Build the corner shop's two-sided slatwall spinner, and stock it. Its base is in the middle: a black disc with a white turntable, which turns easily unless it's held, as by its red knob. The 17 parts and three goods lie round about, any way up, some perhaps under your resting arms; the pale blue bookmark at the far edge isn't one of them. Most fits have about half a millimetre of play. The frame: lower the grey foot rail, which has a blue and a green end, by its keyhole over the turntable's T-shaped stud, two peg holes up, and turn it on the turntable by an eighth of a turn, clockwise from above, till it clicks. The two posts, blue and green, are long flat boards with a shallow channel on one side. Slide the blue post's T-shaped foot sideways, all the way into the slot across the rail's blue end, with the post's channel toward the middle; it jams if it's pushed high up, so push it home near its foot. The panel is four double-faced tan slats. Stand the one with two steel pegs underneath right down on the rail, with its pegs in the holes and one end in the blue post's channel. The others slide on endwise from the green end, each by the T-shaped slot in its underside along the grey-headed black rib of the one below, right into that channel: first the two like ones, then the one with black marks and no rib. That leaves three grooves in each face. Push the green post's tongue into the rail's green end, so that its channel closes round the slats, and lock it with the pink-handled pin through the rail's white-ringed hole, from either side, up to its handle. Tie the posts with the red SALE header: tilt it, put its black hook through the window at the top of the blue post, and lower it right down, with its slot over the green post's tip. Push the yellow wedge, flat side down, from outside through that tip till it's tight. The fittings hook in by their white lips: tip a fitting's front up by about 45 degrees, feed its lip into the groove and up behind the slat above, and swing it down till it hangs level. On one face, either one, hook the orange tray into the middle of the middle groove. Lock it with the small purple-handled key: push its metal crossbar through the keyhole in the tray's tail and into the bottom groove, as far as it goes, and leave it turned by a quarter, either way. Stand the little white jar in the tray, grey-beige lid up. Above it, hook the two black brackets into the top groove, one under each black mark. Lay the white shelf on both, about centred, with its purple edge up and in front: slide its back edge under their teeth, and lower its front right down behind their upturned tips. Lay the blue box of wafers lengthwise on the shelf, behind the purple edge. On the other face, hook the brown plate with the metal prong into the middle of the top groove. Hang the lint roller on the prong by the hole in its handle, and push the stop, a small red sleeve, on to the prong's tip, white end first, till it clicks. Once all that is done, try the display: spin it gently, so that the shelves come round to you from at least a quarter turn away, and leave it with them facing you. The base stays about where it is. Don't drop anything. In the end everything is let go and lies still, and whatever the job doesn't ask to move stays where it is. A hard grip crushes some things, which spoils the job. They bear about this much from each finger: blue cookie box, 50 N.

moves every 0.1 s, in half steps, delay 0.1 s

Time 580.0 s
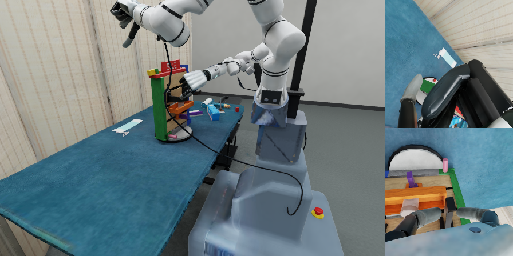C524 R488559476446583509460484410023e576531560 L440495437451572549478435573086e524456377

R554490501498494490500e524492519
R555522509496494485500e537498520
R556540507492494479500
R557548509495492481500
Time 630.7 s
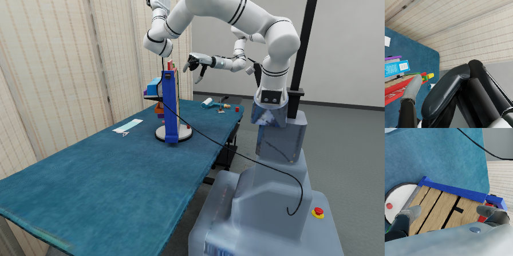C524 R496539492454576454441435451086e569489565 L460476495475541588521414546088e505471397

R524516556498518475494
R516514548497516481500
R517512547497514481494
R522516560498516475494
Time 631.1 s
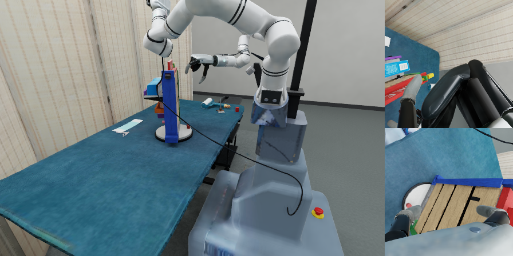C524 R500541501461581456428443459084e574482567 L460476495475541588521414546088e505471397

R518514554500514480500
R519514552502516481494
R522516560499518478494
R517514555500516480500
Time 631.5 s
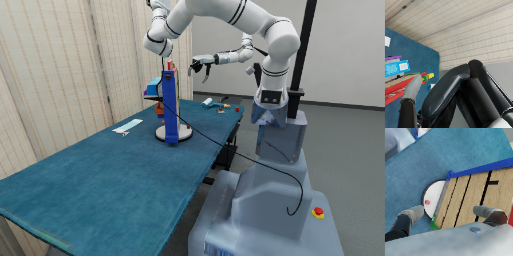C524 R504544512469586459417455469075e581474567 L460476495475541588521414546088e505471397

R519516558502516481495
R521516561501516478494
R519516558502514481500
R519516558503516482495
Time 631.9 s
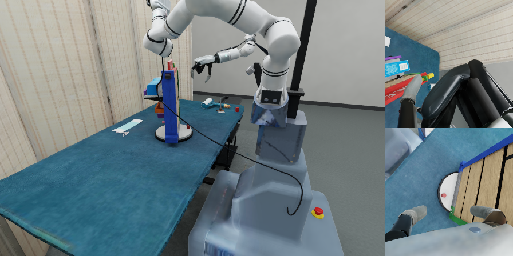C524 R508547523478589461408468479067e587465564 L460476495475541588521414546088e505471397

R521516563503518477494
R517514555502516479500
R516514559503514482495
R521518563501516478494
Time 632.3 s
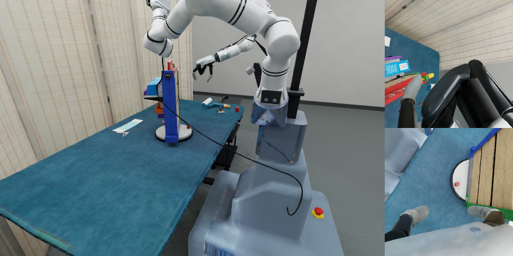C524 R511550535487592464402482490059e592458561 L460476495475541588521414546088e505471397

R518516560503516482500
R519516558504516480495
R521520563503518477494
R519516558503516482500
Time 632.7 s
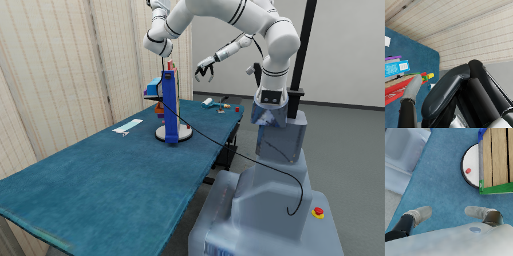C524 R515554547496594465400497501049e595454558 L460476495475541588521414546088e505471397

R517518555503516482495
R521520563502520479495
R518516554502518481500
R519518552503518482494
